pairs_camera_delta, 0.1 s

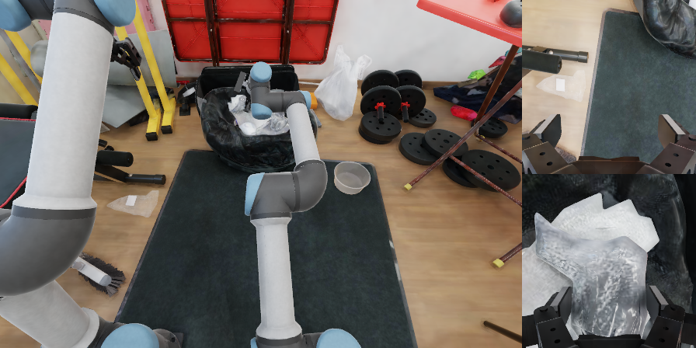R -56 -336 1204, -20 12 97, 31 -93 18, 64. L -365 -248 657, 2 50 87, 100 -6 1, 85. Camera 953, 1 -64 -77

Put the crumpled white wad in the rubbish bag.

R: position x=+0 y=+2 z=+2 rotation rx=-0.2 ry=+0.0 rz=+0.0 grip=-13 | L: position x=+0 y=+0 z=+0 rotation rx=+0.0 ry=+0.0 rz=-0.1 grip=+1
